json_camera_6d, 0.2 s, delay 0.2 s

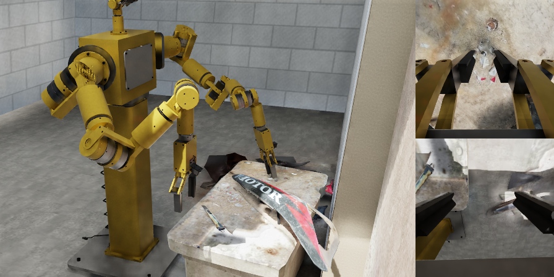R -71 210 1472, -2 94 35, -36 32 -87, 91. L 284 153 2078, 25 87 41, 34 32 -88, 32. Camera 886, 0 -94 -34
{"right": {"position": [-0.071, 0.210, 1.472], "rotation": [0.931, 0.144, -0.334, -0.364, 0.323, -0.874], "gripper": 0.091}, "left": {"position": [0.284, 0.153, 2.078], "rotation": [0.905, -0.365, 0.217, 0.341, 0.319, -0.885], "gripper": 0.032}}

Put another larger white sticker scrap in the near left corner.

{"right": {"position": [-0.071, 0.210, 1.472], "rotation": [0.931, 0.144, -0.335, -0.365, 0.322, -0.874], "gripper": 0.091}, "left": {"position": [0.284, 0.158, 2.081], "rotation": [0.908, -0.363, 0.211, 0.335, 0.323, -0.885], "gripper": 0.032}}
